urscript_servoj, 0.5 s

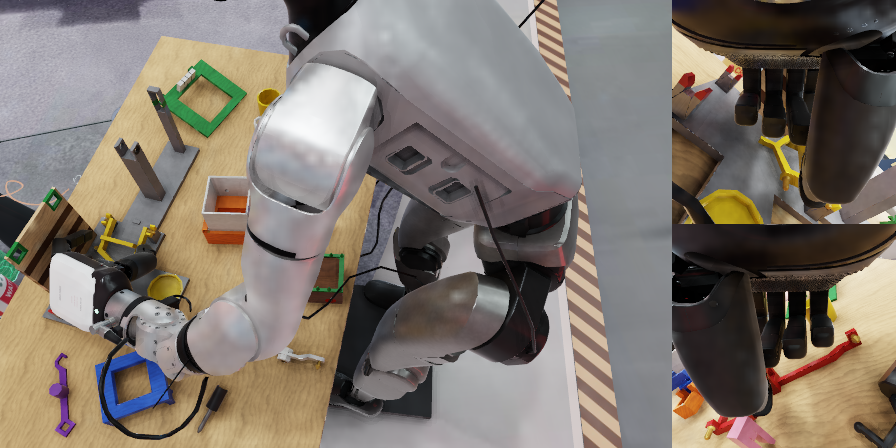R joints 10 -54 7 20 -37 -41 -56, 74 -172 205, 5 66 -75, 99 7 13, 42, tips 7 80 205, -10 175 199, -14 79 131, -32 79 122, -51 87 115. L joints -58 33 -16 53 12 -38 12, 333 83 215, 3 -94 -34, -98 3 -19, 69, tips -49 -69 186, -71 -194 182, -50 -79 119, -66 -78 108, -83 -83 96. Camera -54 359 879, 8 -48 -87, -99 -17 0
servoj([0.1726, -0.9392, 0.1232, 0.3417, -0.6537, -0.7105, -0.9701]) # right
rq_move(154) # right
set_thumb([0.007, 0.080, 0.205]) # right
set_index([-0.010, 0.175, 0.199]) # right
set_middle([-0.014, 0.079, 0.131]) # right
set_ring([-0.032, 0.079, 0.122]) # right
set_little([-0.051, 0.087, 0.115]) # right
servoj([-1.0161, 0.5718, -0.2878, 0.9258, 0.2112, -0.6618, 0.2112]) # left
rq_move(88) # left
set_thumb([-0.049, -0.069, 0.186]) # left
set_index([-0.071, -0.194, 0.182]) # left
set_middle([-0.050, -0.079, 0.119]) # left
set_ring([-0.066, -0.078, 0.108]) # left
set_little([-0.083, -0.083, 0.096]) # left

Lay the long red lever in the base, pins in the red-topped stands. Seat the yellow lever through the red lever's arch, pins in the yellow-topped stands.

servoj([0.1602, -0.9381, 0.1295, 0.3559, -0.6719, -0.7168, -0.9761]) # right
rq_move(255) # right
set_thumb([0.006, 0.093, 0.209]) # right
set_index([-0.010, 0.161, 0.199]) # right
servoj([-1.0068, 0.5728, -0.2900, 0.9002, 0.2153, -0.6475, 0.2067]) # left
rq_move(255) # left
set_thumb([-0.056, -0.093, 0.195]) # left
set_index([-0.069, -0.155, 0.184]) # left
